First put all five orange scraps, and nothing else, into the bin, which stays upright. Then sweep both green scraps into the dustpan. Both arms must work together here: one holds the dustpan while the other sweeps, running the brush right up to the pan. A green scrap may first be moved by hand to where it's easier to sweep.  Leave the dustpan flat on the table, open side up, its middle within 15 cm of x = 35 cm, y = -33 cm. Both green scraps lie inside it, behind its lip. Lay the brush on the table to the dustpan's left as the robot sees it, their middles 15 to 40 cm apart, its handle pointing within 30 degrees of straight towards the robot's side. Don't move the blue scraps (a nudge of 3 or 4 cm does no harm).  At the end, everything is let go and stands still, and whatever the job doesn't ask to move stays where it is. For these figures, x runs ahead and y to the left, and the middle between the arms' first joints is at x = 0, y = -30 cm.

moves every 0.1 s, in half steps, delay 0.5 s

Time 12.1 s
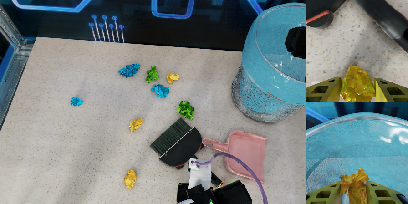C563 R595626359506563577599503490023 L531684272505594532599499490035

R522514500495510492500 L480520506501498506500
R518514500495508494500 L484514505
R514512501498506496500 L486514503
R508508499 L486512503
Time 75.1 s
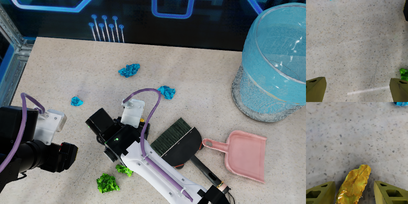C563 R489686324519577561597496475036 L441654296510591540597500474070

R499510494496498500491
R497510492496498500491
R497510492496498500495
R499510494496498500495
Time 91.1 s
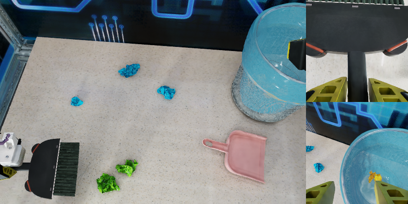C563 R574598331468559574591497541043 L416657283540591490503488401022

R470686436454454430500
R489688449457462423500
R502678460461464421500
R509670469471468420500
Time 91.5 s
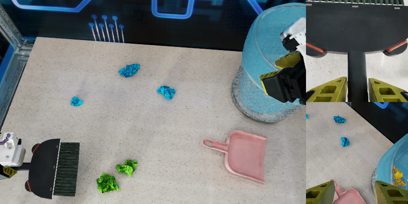C563 R555611315456578545565493576043 L416657283540591490503488401022

R514666473477468422500
R516638480488472431500
R516610495497476440500
R521564506502486460500
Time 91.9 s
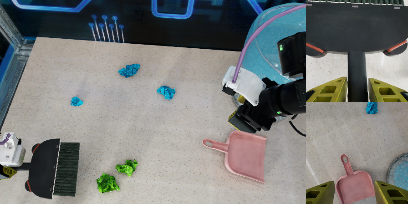C563 R549635308475595521546493589043 L416657283540591490503488401022

R521532508506494473500
R521514506505498484500
R518510500501498486500
R516508495499498488500
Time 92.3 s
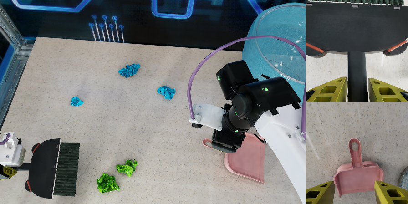C563 R548659303506600506527493596043 L416657283540591490503487401022

R513510493497498490500
R509510491497500492500
R505506493497500494500
R502502496
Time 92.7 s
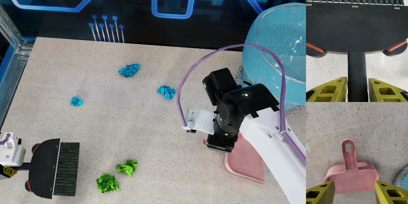C563 R549661305511599510525488596043 L416657283540591490503487401022

hold
hold
hold
hold
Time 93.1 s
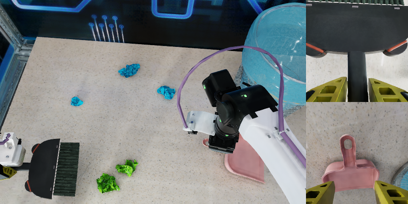C563 R550662304515599509524488596043 L416657283540591490503487401022

hold
R502526496494500499500
R504552496490500497500
R506578497484500497500
R506592501482500496500
R507582505484500497500
R508568505486500499500
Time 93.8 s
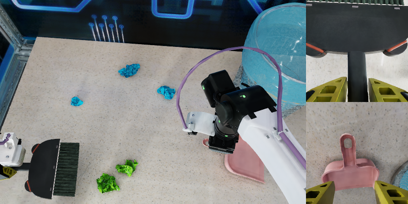C563 R550662304515598509523488596043 L416657283540591490503487401022

R507548505492500501500
R505536506
R505526506
R506522503
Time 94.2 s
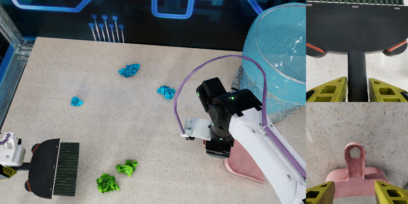C563 R551677302519598497523498597043 L416657283540591490503488401022

R506516503
R506512503
R506510503
R506510503
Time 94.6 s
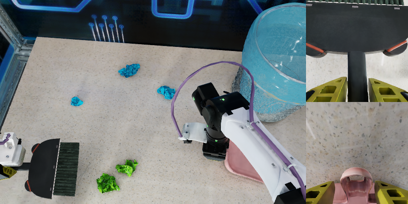C563 R551681303520598496522500598043 L416657283540591490503488401022

R506510501
R506508501498502502495
R502504500498502502495
R500502500500502502491
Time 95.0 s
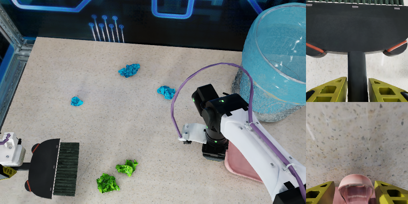C563 R551682303520598496522499598043 L416657283540591490503488401022

R498500498500500502491
R498500498500500502491
R498498498500500502491
R498498500500500502491
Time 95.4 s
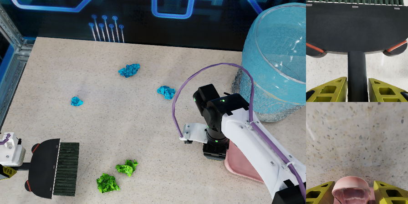C563 R552683303520598496523500597037 L416657283540591490503488401022

R498496500500500502494
R498498500500500502495
R498498500500500502495
R498466502502500502506
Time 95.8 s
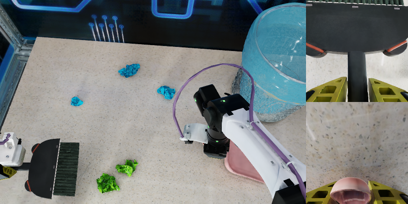C563 R552684303520598495523500597025 L416657283540591490503488401022

R498436502
R496392500506506503500
R498352496508514503500
R500354482508534503500
R503364468508552503500
R504398455507566505500
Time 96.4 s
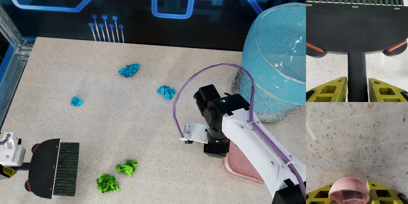C563 R552683303519598496523500597025 L416657283540591490503488401022

R502426454505576508500
R500448460505572508500
R501462466505566506500
R504468472502546502500
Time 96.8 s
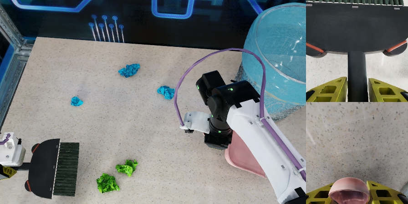C563 R550666305515599499536495593025 L416657283540591490503488401022

R504468478502530500500
R506466481502518500500
R507466483502512500500
R507466483502508500500
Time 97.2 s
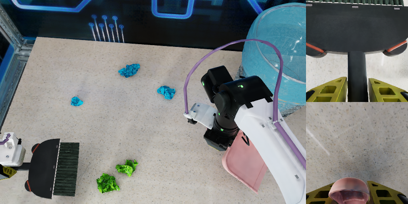C563 R549663302511599497562496578025 L416657283540591490503488401022

R509466483502506498500
R507468485
R505478490
R503490494
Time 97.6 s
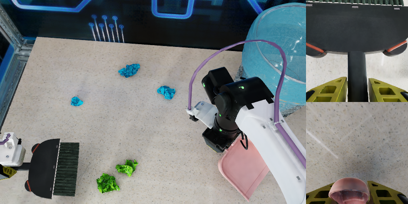C563 R549663301510599496568496573025 L416657283540591490503488401022

hold
hold
R500502504
R500502504
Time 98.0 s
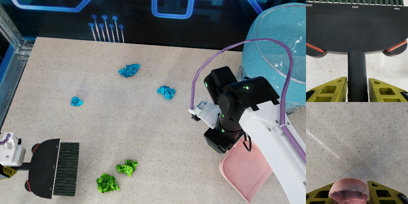C563 R549659299510599497570495571025 L416657283540591490503488401022

R500502504
R500502504
R500502504
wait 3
R498502498500516500500 L508494499503500510500
R495500494500532500500 L514486499506500522500
R493498489500554502500 L526486500503500538500
R492496483498572502500 L530486495503496552500
R490496477496584504500 L530496493499492558500
R485494471496592504500 L525508492497488560500
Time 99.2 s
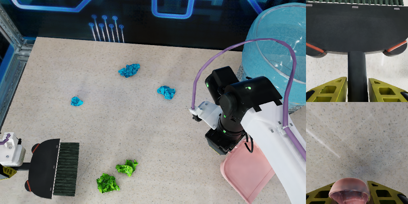C563 R549659299510599496572495569025 L416657283538592490503488401022

R483492469497596506500 L517520492499486554500
R481490466497598508500 L514526495500486548500
R483488461497598510500 L498530498503486534500
R483488461497598510500 L486532501504486522500
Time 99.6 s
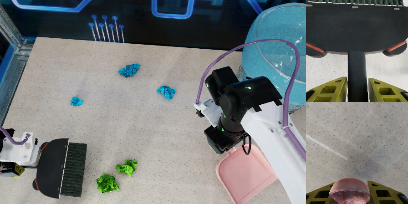C563 R549659298510599495588493548025 L424654284520598491500490400022

R481488466499600512500 L480530502503488514500
R479492472499600512500 L482524502503492510500
R478494478501600512500 L484516503503494508500
R477496486505600512500 L486514501503496506500
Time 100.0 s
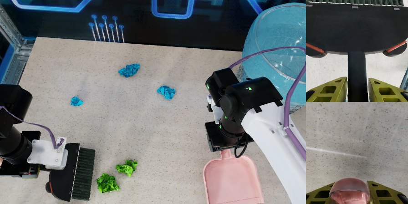C563 R548658294506599491600494499025 L431657283498599489503489401022

R477496488507602511500 L488512499501498506500
R475496490507602513500 L488512497501498506500
R473496492509600513500 L488512497501498506500
R473496494509600513500 L490510497
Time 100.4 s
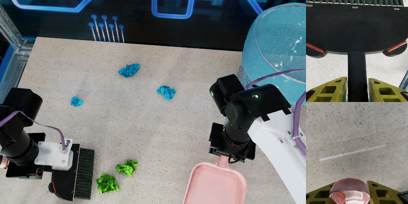C563 R547657289501599489592495460025 L430659283495599490506490401022

R473502494507600511500 L492504501
R472506496505600512500 L494500503
R462538497505586510500 L496498502
R454566500505574510500
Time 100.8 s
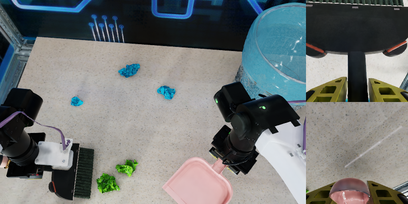C563 R546656285495600492563497422025 L429660283494599490507490401022

R450588504505550510500
R449592517507530509500
R452584524511518509500
R452586524509510509500
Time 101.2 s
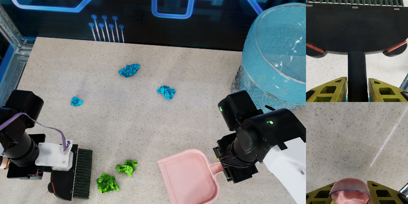C563 R545657283492600497521499402025 L429661284493599490507491401022

R463578517505506508500
R471566515503504508500
R479548512503504508500
R481538510501502506500
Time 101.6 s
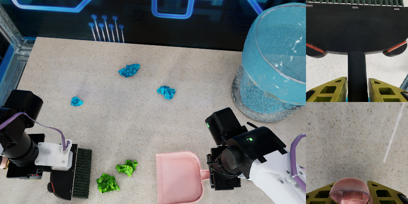C563 R540669281492600499503500400025 L428661284493599490507491401022

R482532506
R484530501
R486526499
R486524499
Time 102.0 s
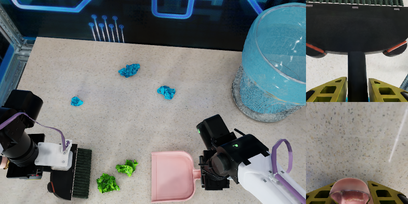C563 R538677283490599502501502400025 L428661284493599490507491401022

R486524499
R488522497
R490516495
R494508497
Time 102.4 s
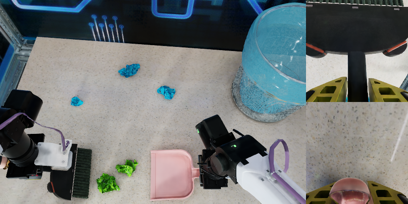C563 R538678283490599503500503400025 L428660284493599491507491401022

R500504498
hold
hold
hold
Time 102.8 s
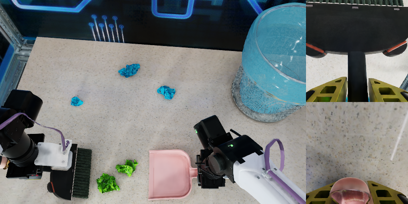C563 R536681283488599502500502400025 L428660284493599491507491401022

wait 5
R502502500500500496500 L526500498
R502502500499500494500 L550500498
R502500500499500492500 L572500498
R500498500501500492500 L584500499
R502496502501500492500 L585500503
R504494504503500492500 L587500506498494498500
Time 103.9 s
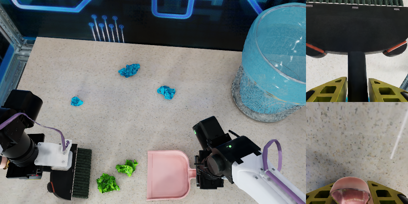C563 R535681283488599501500501400025 L428660284493599491508491401022

R507492505503500492500 L589502508496492498500
R505492506503500490500 L591506504494492499500
R505492506501500492500 L591506502494492499500
R504494504501502492500 L590506500494494499500
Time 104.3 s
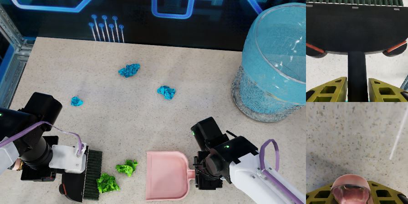C563 R535682283489599500500500400025 L439660282492599492505493400022

R506498501 L588506500494494499500
R504500500 L586506498494494499500
L580506499492494499500
R500500500500500496500 L574506497492494499500
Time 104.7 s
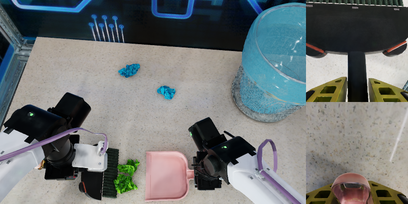C563 R535681283492600501501502400025 L452660284492599494506494400022

L568506498492494499500
L564508496492496501500
L564508494492496501500
L566508494492498501500
